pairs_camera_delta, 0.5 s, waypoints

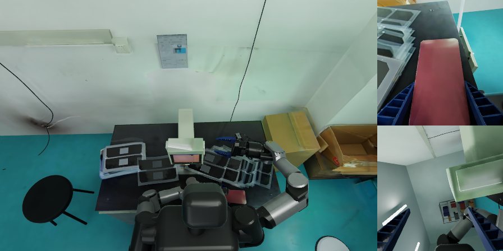R 164 115 1109, -99 -13 10, -3 72 69, 101. L 260 468 1299, 84 34 43, -6 84 -54, 82. Camera 1365, -3 -55 -84

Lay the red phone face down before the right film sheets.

R: position x=+0 y=+0 z=+0 grip=+1 | L: position x=+1 y=+5 z=+6 rotation rx=-0.1 ry=-0.1 rz=+0.0 grip=-16
